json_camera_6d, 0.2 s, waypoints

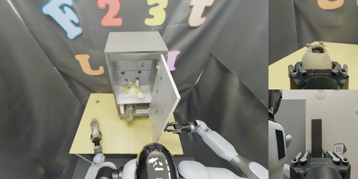R 224 280 785, -98 -6 -18, -8 -74 67, 30. L -426 463 1185, -37 -58 73, 93 -28 26, 79. Camera 1266, 0 -67 -74
{"right": {"position": [0.224, 0.280, 0.785], "rotation": [0.173, -0.672, -0.720, -0.084, -0.738, 0.669], "gripper": 0.030}, "left": {"position": [-0.426, 0.463, 1.185], "rotation": [-0.055, -0.769, -0.637, 0.926, -0.278, 0.256], "gripper": 0.079}}

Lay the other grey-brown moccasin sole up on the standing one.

{"right": {"position": [0.225, 0.276, 0.788], "rotation": [0.173, -0.671, -0.721, -0.071, -0.739, 0.671], "gripper": 0.000}, "left": {"position": [-0.427, 0.451, 1.175], "rotation": [-0.051, -0.760, -0.647, 0.926, -0.279, 0.255], "gripper": 0.037}}
